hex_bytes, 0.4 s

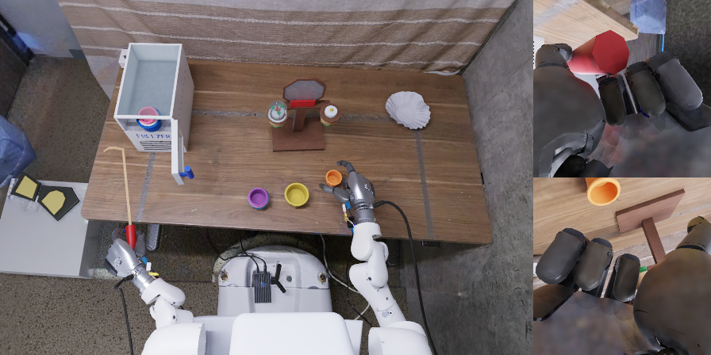R 226 1063 429, -53 71 47, -65 0 -76, 83, tips -61 -117 234, -63 -215 234, -22 -142 136, 2 -144 130, 17 -149 127. L -421 1115 259, -13 79 61, -98 -21 7, 27, tips -71 152 214, -71 189 216, -40 149 120, -16 154 117, 1 158 112. Camera 1221, 1 93 38, 100 -1 0

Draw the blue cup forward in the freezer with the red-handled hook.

8008008008008008001B980080080080080080080080080080080080080080080074C853A1683D7D16DDDA4800800800800800800800800800800800800800800800
